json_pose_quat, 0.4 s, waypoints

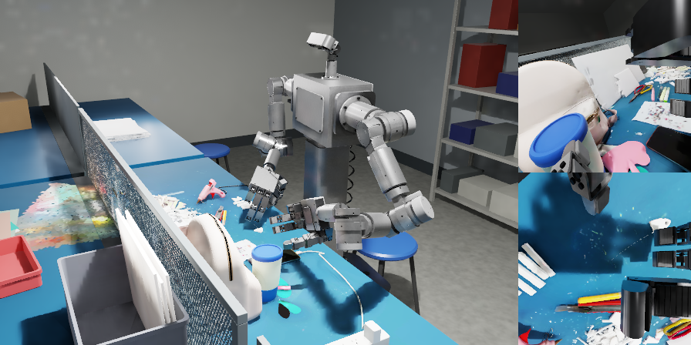R 293 26 59, 5 -23 -97, -89 -46 7, 74, tips -59 -52 145, -82 -138 145, -57 -156 143, -5 -90 65. L 374 426 168, 94 2 -34, 2 -100 1, 129, tips -62 47 147, -95 192 126, -73 218 119, -11 105 32. Camera 904 1675 855, -32 -88 -34, -94 34 0
{"right": {"position": [0.293, 0.026, 0.059], "rotation": [0.088, 0.850, -0.513, 0.080], "gripper": 0.074, "thumb": [-0.059, -0.052, 0.145], "index": [-0.082, -0.138, 0.145], "middle": [-0.057, -0.156, 0.143], "ring": [-0.005, -0.090, 0.065]}, "left": {"position": [0.374, 0.426, 0.168], "rotation": [0.004, -0.820, -0.011, -0.573], "gripper": 0.129, "thumb": [-0.062, 0.047, 0.147], "index": [-0.095, 0.192, 0.126], "middle": [-0.073, 0.218, 0.119], "ring": [-0.011, 0.105, 0.032]}}

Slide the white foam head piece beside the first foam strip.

{"right": {"position": [0.296, 0.066, 0.076], "rotation": [0.081, 0.855, -0.506, 0.083], "gripper": 0.075, "middle": [-0.057, -0.155, 0.143]}, "left": {"position": [0.374, 0.425, 0.168], "rotation": [0.005, -0.820, -0.010, -0.572], "middle": [-0.074, 0.219, 0.119]}}
